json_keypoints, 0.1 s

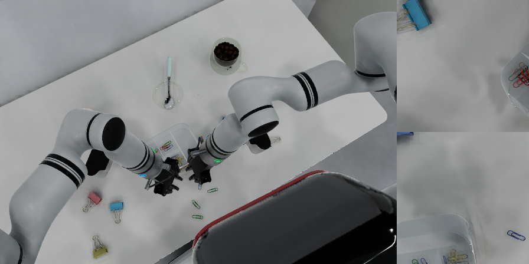R 251 -19 66, 7 34 -94, -97 23 1, 17. L 253 28 65, -27 -21 -94, 60 -80 0, 18. Camera 124 46 806, 27 -18 -95, -55 -83 0
{"right": {"points": [242.5, -59.3, 179.1, 269.1, -23.1, 66.2, 232.8, -14.6, 66.6]}, "left": {"points": [285.2, 52.7, 178.2, 263.9, 12.9, 65.5, 241.2, 43.1, 65.4]}}

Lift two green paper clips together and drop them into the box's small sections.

{"right": {"points": [213.8, -70.0, 173.3, 242.5, -34.8, 60.6, 205.8, -25.2, 60.6]}, "left": {"points": [262.4, 40.5, 176.0, 234.9, 4.5, 63.2, 217.4, 38.4, 63.2]}}
